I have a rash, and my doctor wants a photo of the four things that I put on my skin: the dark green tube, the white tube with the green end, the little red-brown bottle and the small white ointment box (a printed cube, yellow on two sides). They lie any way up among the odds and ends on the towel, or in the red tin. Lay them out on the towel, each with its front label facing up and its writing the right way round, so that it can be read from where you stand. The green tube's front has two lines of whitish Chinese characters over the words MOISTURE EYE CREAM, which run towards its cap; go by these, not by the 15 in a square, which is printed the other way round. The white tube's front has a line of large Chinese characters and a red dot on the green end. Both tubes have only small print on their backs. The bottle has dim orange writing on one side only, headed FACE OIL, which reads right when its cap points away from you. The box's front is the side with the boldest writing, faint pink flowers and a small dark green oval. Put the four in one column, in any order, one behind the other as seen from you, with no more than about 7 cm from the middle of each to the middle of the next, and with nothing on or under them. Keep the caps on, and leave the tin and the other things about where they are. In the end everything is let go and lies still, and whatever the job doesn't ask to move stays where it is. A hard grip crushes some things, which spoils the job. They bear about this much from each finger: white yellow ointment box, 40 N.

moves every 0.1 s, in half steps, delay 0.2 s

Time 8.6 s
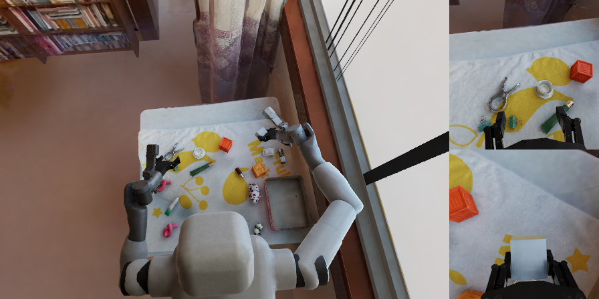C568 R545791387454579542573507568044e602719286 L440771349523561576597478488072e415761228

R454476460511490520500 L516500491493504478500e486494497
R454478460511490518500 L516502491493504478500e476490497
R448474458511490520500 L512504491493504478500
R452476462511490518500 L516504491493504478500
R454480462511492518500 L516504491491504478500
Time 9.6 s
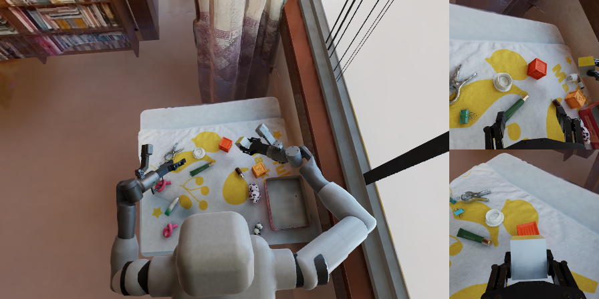C568 R519777368423545546556512582044e611724272 L451770344556552564576437484072e408757228

R450482458509490518500 L518502493493504478500e464480496
R446478459513490521500 L518508491491506478500
R448482460511490520500 L520508491491506478500
R448484456511490520500 L522504493491506476500e474484501
R444480455515488523500 L528498493491506470500e466478504
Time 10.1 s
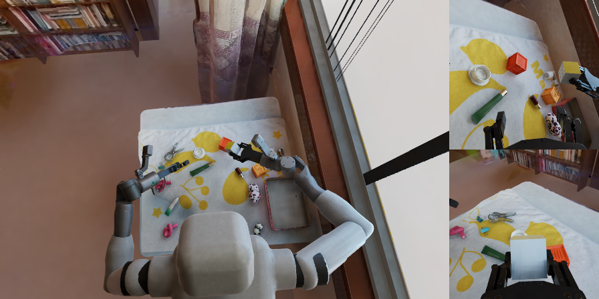C568 R506771358414526543547512587044e609729268 L457770342570543558560421486072e404755228

R458490464509490518500 L514506493493504482500
R465494470509490518500 L518506493493506480500
R460488468515488523500 L528500493491508470500e482488511
R458492466517486527500e458548496 L532500492488508465500e479484515
R467496474517486527500e452550498 L528506493486508469500
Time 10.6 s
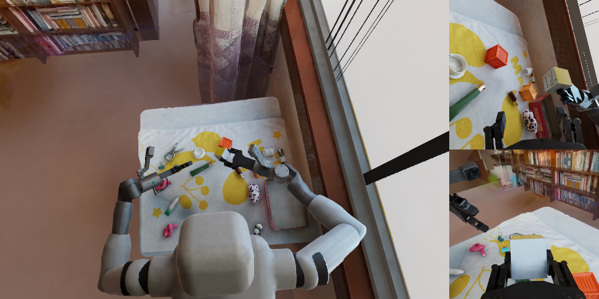C568 R495766349406502535535508593044e603736268 L464769340582527550537408489072e401753229

R479496485515488529500 L530504495486508469500
R486498491515488527500 L534498494488508467500e497498522
R494504498509494516500 L534498496488508465500e491494524
R498504504 L528504499489508471500
R502498504 L518504499493504482500
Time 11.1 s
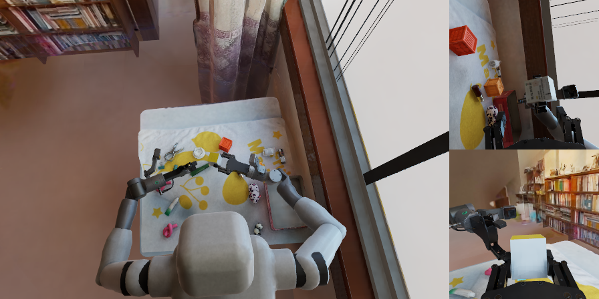C568 R490765345405480525525503597044e595744269 L472768338591505542507400497072e400752234

L516498501495504484500e493494518
L516498501495504482500e487490523
L514504503493504486500
L514502503493504486500
L510498502498502490500
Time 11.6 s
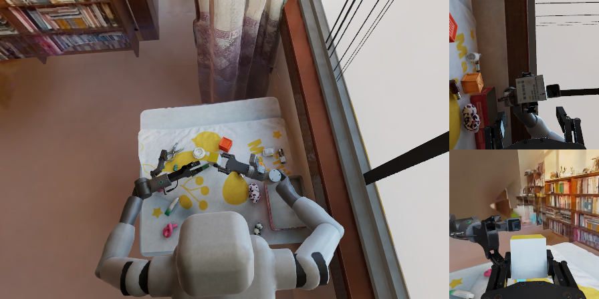C568 R490765345405480525525503597044e593745269 L475768338592495539493400502072e400752239

L510498502495504484500e493492522
L510498504491506476500e498492534
L508506506491506482500
L506504504496502490500
hold
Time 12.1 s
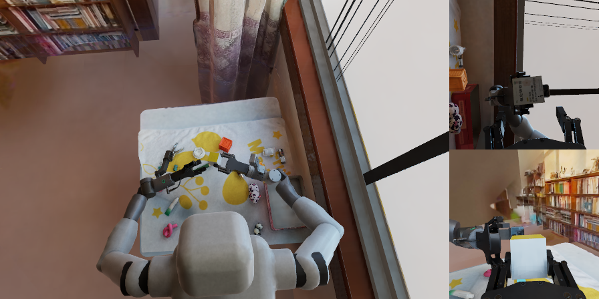C568 R490765345405479525525502597044e593745269 L478767339592482536478403508072e400751243

Le492494504
Le492494502
hold
hold
hold
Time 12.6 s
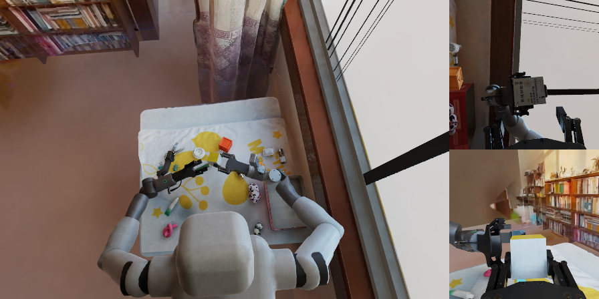C568 R490765345405479525525502597044e593745269 L478767339591481536476403508072e401752245

L514496509
L531492515498496500500
L529490511
L526490503e495494514
L524494507e493490518
L524494505
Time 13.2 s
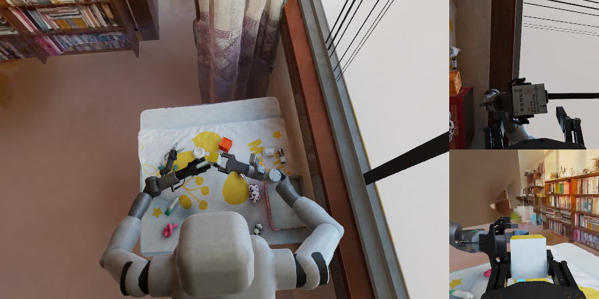C568 R490765345405479525525502597044e593745269 L484766342590481538476403509072e402752246

L518494505
L516494503
L516494505
L516494503e497494514
L514494503e495492514
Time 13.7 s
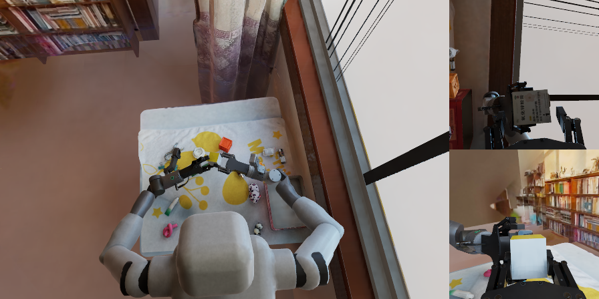C568 R490765345405479525525502597044e593745269 L487765344591481538476403509072e402751249

L512496501
L512494503
L508496502502500498494
L506496500500500498494
L502500500500500500488
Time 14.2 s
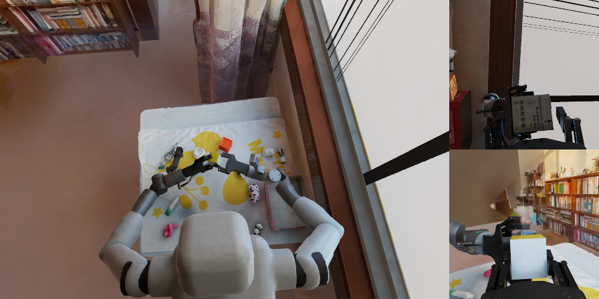C568 R490765345405479525525502597044e593745269 L489764344590481538476403508069e402751250

L502500498500500500488
L502500498500500500488
L502500498500502500488
L502500498500502500488
L502500500500500500488
